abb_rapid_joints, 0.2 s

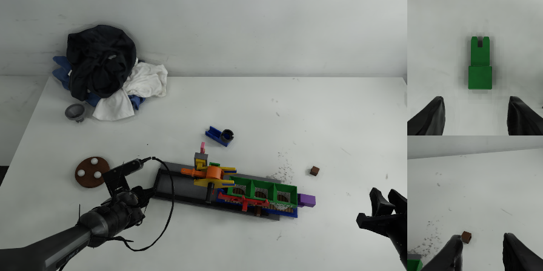R joints -10 31 -29 6 26 -7, 234 -324 261, 90 -11 -42, -12 -99 1, 26. L joints -28 91 -42 43 35 -91, 310 227 56, 43 24 -87, 47 -88 -1, 43. Camera 18 25 774, 57 0 -82, 0 -100 0
T_ROB_R: MoveAbsJ [-9.7,31.2,-29.0,6.4,26.3,-6.9], vmax, fine, tool0;
T_ROB_R: g_MoveTo 25.7;
T_ROB_L: MoveAbsJ [-28.5,91.4,-42.3,43.1,34.7,-91.1], vmax, fine, tool0;
T_ROB_L: g_MoveTo 43.2;

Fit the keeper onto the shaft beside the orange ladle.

T_ROB_R: g_MoveTo 25.4;
T_ROB_L: MoveAbsJ [-28.0,92.1,-41.7,44.8,33.4,-92.3], vmax, fine, tool0;
T_ROB_L: g_MoveTo 43.9;
